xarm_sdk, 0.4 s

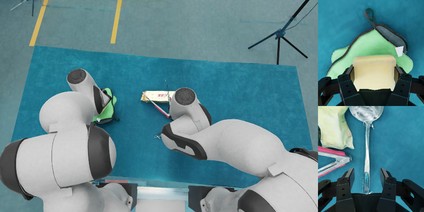R 352 -37 101, -1 -1 -100, -85 -53 1, 44. L 426 345 72, 0 -1 -100, -83 56 0, 60. Camera 80 53 1109, 33 0 -94, 4 -100 1
right.set_servo_cartesian([352.5, -36.6, 101.3, 179.5, -0.2, -58.2])
right.set_gripper_position(440)
left.set_servo_cartesian([426.4, 345.3, 72.5, -179.9, -0.5, -123.9])
left.set_gripper_position(604)

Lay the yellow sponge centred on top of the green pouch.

right.set_servo_cartesian([352.8, -35.9, 101.5, 179.6, -0.1, -58.4])
left.set_servo_cartesian([427.5, 345.1, 69.4, -179.9, 0.3, -124.0])
left.set_gripper_position(203)
